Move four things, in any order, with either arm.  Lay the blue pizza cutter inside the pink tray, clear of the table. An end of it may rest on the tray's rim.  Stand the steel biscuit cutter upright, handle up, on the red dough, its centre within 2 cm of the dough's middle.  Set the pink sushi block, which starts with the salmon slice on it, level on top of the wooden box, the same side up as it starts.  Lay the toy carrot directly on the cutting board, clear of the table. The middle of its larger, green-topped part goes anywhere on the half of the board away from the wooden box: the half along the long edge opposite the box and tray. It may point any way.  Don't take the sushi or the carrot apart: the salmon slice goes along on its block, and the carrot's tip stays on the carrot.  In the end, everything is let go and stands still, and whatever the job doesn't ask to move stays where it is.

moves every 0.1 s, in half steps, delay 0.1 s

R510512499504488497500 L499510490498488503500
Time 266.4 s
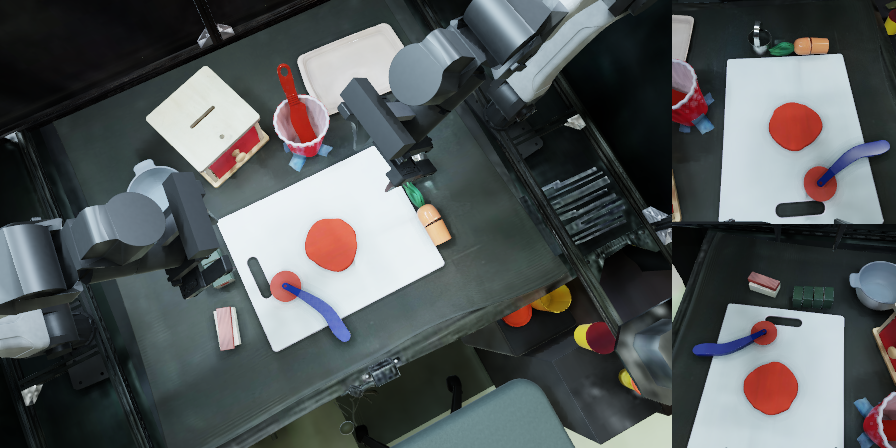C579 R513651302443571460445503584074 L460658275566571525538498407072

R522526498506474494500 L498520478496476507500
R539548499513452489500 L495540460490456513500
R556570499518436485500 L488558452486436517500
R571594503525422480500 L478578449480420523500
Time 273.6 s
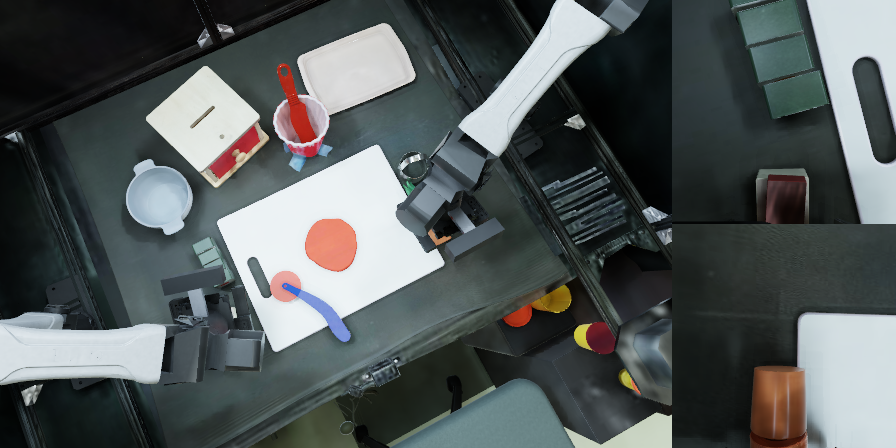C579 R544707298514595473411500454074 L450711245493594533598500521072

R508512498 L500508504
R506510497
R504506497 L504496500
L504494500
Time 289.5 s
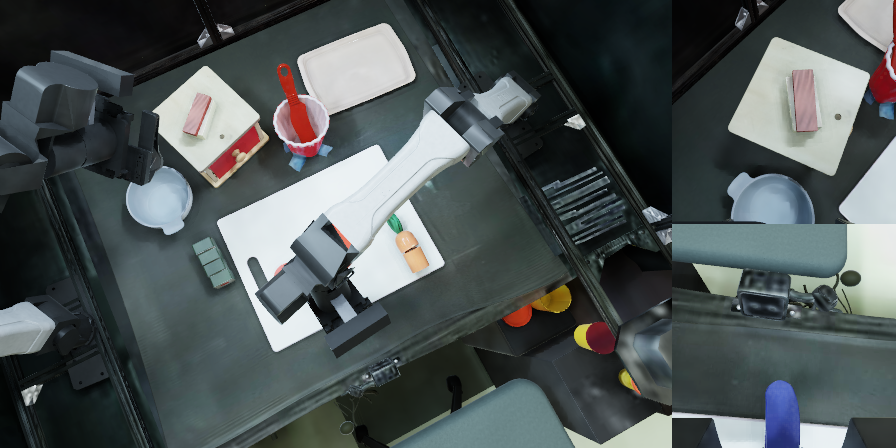C579 R500696252525581447415493449022 L425662312519583552594500465074

R497474498495500504490
R502504501
R504520505
R507522504
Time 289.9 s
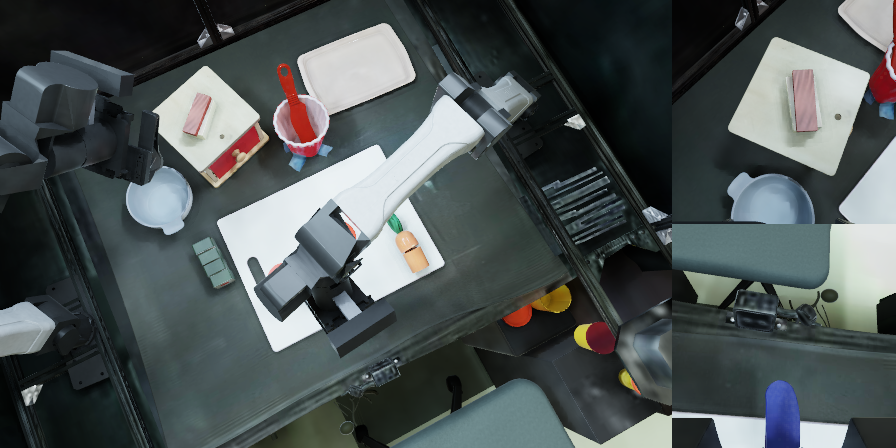C579 R499689251522580445415488449022 L425662312519583552594500465074

R505522503
R505520503
R502516501
R500514500
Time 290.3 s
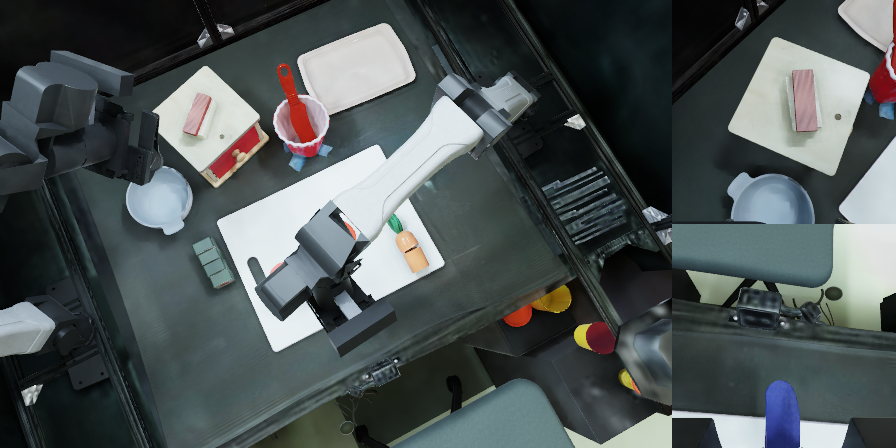C579 R499691252523581446415489449022 L425662312519583552594500465074

R498510499
R499506497
R499508497
R499506497
R497506496
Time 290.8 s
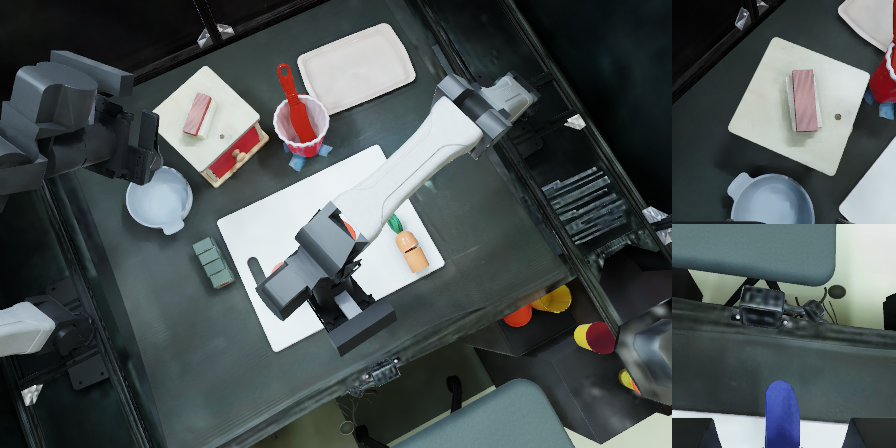C579 R500691252523581446415490449022 L425662312519583552594500465074

R497504496
R497504496
R497504498
R497504498
R499504497
R499504497
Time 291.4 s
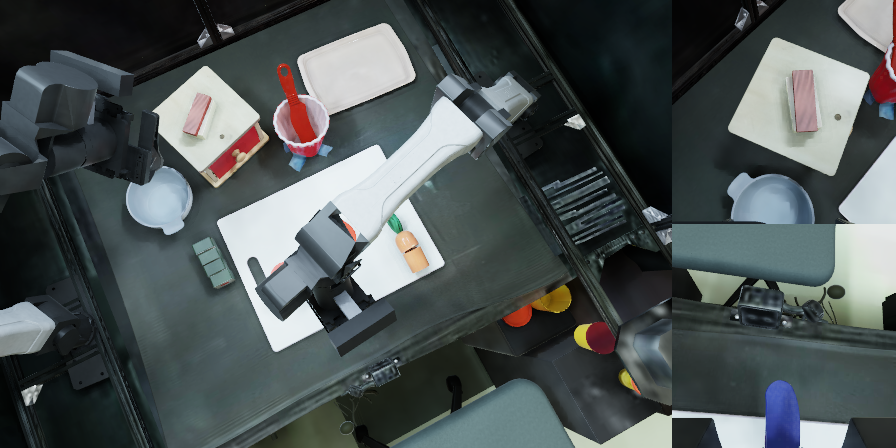C579 R499691252523581446415490449022 L425662312519583552594500465074

R501504498
R500504500
hold
hold
hold
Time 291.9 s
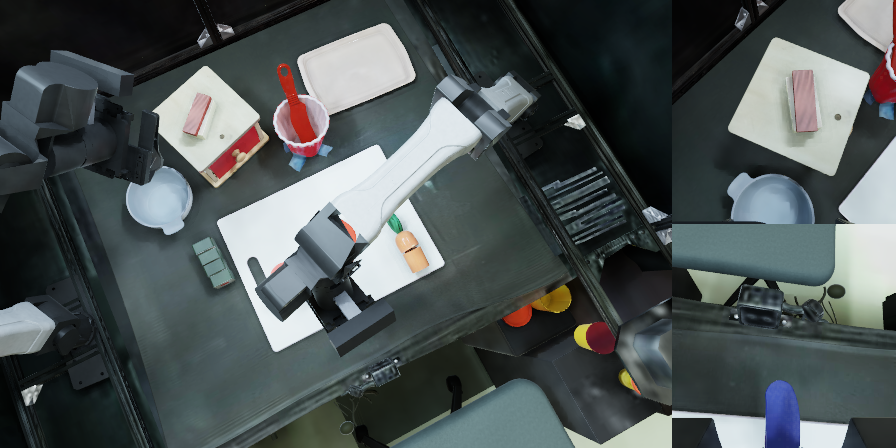C579 R499692252523581446415490449022 L425662312519583552594500465074

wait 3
R509494525500512500490
R516490553500524500490
R531474595498546499490
R522430620492564510490
R506398634487580520490
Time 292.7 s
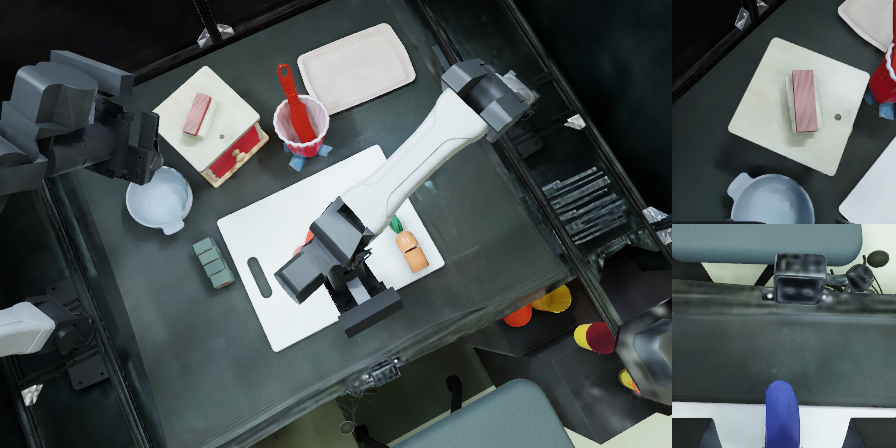C579 R511700267524583450408503460022 L425662312519583552594500465074

R495394637485588526490
R499410641489592524490
R511432648494594515490
R519444655497594510490
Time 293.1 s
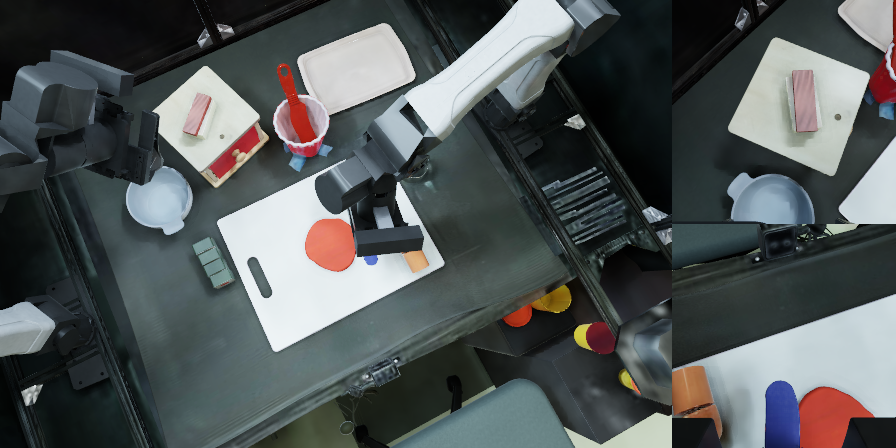C579 R515688291494582443400493501022 L425662312519583552594500465074

R526448663496596507490
R525454669498596508490
R525462677499596506490
R515484682502594501490
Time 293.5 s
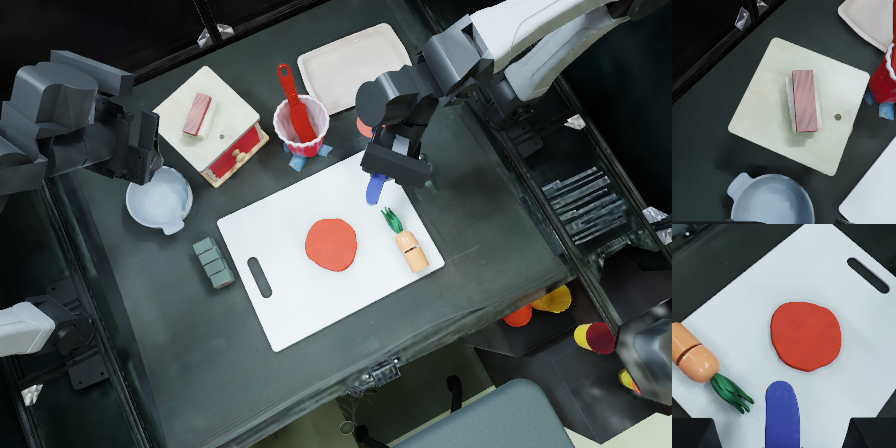C579 R519681316464579450412489546022 L425662312519583552594500465074

R511508689503594495490
R494538682503588490490
R481554670500582491490
R454564653500572496490
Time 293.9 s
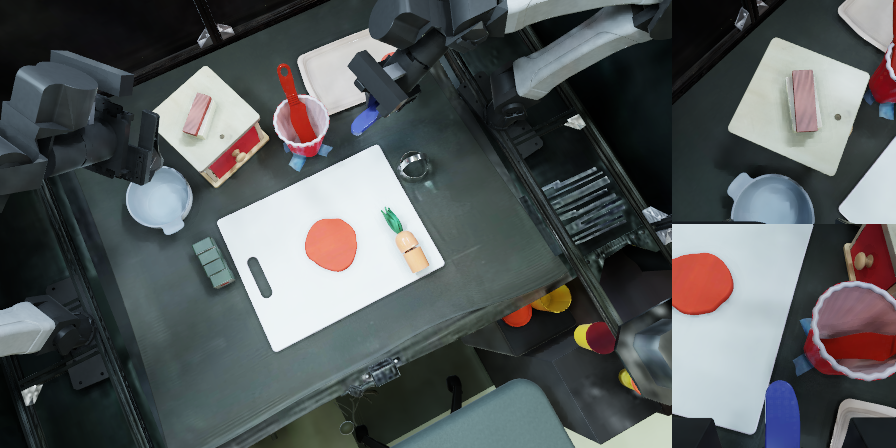C579 R518684346447580473443491582022 L425662312519583552594500465074

R426568642502566501490
R419566620503558506490
R423560606505550512490
R438550578506538515490
